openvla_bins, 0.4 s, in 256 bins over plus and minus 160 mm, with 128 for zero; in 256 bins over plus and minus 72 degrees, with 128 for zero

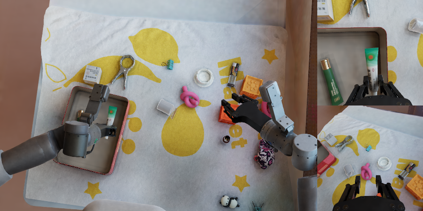R 198 -14 1202, -59 -51 63, 80 -47 37, 31. L -151 65 1300, 21 -7 98, 97 17 -20, 19. Camera 1366, 0 -20 -98

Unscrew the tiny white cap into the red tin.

96 148 135 123 106 143 110 160 120 111 131 142 104 0
